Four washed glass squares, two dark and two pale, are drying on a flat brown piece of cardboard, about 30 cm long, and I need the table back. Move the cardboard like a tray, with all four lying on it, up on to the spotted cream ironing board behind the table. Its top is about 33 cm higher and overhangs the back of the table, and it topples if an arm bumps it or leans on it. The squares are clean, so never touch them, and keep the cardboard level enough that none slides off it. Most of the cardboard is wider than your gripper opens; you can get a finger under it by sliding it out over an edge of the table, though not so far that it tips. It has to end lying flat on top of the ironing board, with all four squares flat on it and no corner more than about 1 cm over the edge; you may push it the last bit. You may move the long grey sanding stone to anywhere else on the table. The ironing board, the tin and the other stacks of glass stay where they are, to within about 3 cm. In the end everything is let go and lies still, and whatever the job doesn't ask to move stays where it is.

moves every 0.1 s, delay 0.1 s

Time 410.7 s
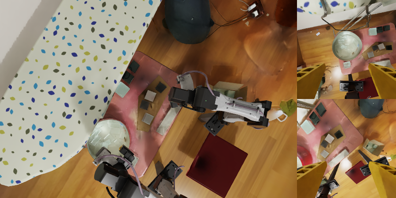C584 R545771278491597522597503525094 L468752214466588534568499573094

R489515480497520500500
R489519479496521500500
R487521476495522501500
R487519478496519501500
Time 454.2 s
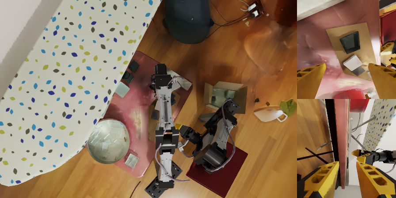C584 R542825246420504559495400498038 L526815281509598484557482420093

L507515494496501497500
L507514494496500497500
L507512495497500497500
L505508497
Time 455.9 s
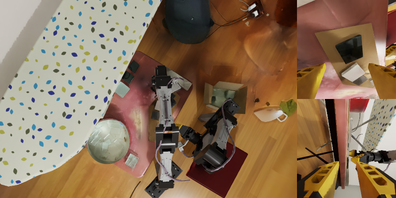C584 R542825246420504559495400498038 L528823281512598482556479420093

L505516491
L508515488496500501500
L510515486495500500500
L512515484495500500500
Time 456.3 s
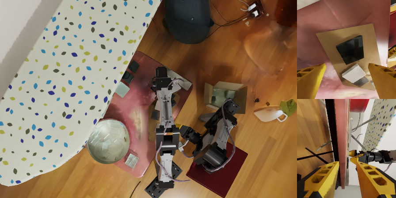C584 R542825246420504559495400498038 L528824281511598486557482420093

L512514484494500499500
L514514482493501498500
L515513482493501498500
L515513482493500497500
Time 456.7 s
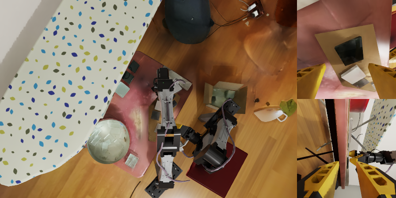C584 R542825246420504559495400498038 L529824280509599488557485419093

L515513482493500497500
L515513482493500497500
L513513482493500497500
L512513483493500497500
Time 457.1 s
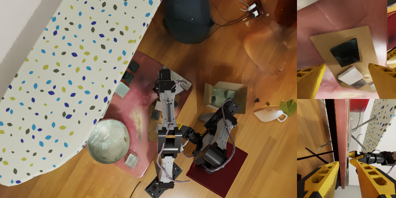C584 R542825246420504559495400498038 L530824279509599488556485419093

L510513485493499497500
L509513485492499497500
L510513485492499497500
L509513485492500497500
L509513485493500497500
L509513485493500497500
L509513485492500497500
L509513485492500497500
L509513485492500497500
L509513485492500497500
L509513485492500497500
L500500500500500500500
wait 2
L501500498
L502500496
L504500495498500499500
L506500493497500499500
L508500492496500499500
L510500490495500498500
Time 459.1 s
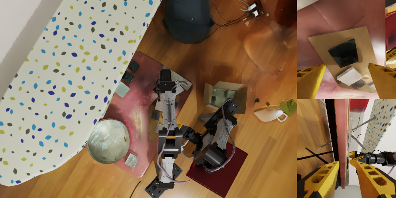C584 R542825246420504559495400498038 L531824279509599489556486419093

L511500488495500498500
L511500489495499498500
L510501488495499498500
L510500489495499498500
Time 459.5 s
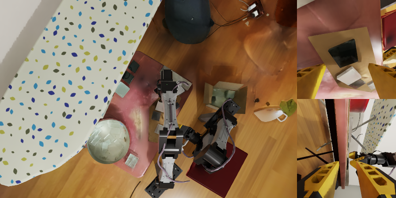C584 R542825246420504559495400498038 L532824277509599487556484419094

L508501490496499498500
L507501491496499498500
L506501492496499498500
L506501492496499498500
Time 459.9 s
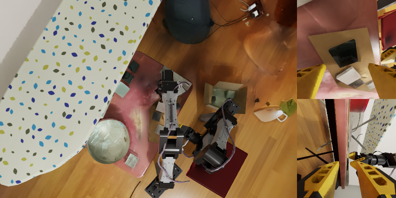C584 R542825246420504559495400498038 L533824277509599486556483419094

L506501492496499498500
L505501494497499498500
L504502496
L503502497
